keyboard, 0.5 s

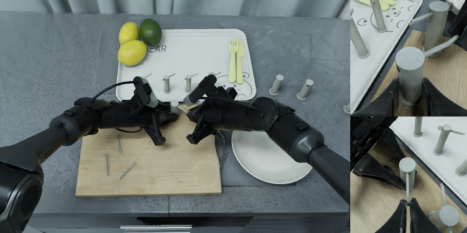R 37 626 376, -57 70 43, 60 -1 80, 3. L -11 668 404, 79 52 33, 39 1 -92, 19. Camera 705, 0 86 51, 100 1 0

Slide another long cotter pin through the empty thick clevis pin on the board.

R> a9 f1 w7 x3 L> x19
